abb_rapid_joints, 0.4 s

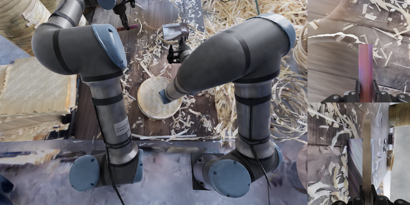R joints -62 -134 -120 50 70 -82, 699 -126 92, 91 11 -39, 38 5 92, 13. L joints -82 -137 -57 -75 82 84, 812 196 103, 3 -14 -99, -97 -25 1, 21. Camera 69 -12 769, 34 4 -94, 3 -100 -4
T_ROB_R: MoveAbsJ [-61.8,-134.1,-120.2,49.6,70.3,-81.9], vmax, fine, tool0;
T_ROB_R: g_MoveTo 12.9;
T_ROB_L: MoveAbsJ [-81.7,-137.3,-56.9,-75.1,82.0,83.6], vmax, fine, tool0;
T_ROB_L: g_MoveTo 21.0;

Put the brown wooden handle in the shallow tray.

T_ROB_R: MoveAbsJ [-61.9,-133.9,-120.2,48.5,70.6,-81.5], vmax, fine, tool0;
T_ROB_R: g_MoveTo 26.2;
T_ROB_L: MoveAbsJ [-81.7,-137.3,-56.8,-75.2,82.0,83.6], vmax, fine, tool0;
T_ROB_L: g_MoveTo 0.0;
